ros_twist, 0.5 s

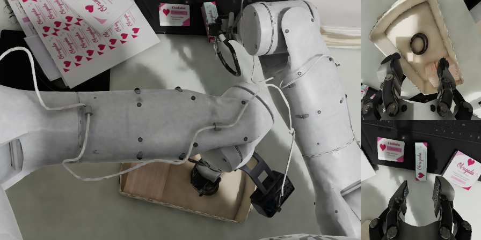R 536 -60 81, 45 8 -89, 16 -99 0, 49. L 235 -11 102, -15 -14 -98, -71 71 1, 66. Camera 153 188 854, 23 -18 -96, -5 -98 18

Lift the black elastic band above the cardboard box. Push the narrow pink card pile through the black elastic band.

right_twist: {linear: {x: 0.005, y: 0.001, z: -0.038}, angular: {x: 0.00, y: -0.01, z: 0.00}}
right_gripper: {position: 0.048}
left_twist: {linear: {x: -0.003, y: -0.014, z: -0.054}, angular: {x: 0.00, y: -0.01, z: 0.00}}
left_gripper: {position: 0.062}
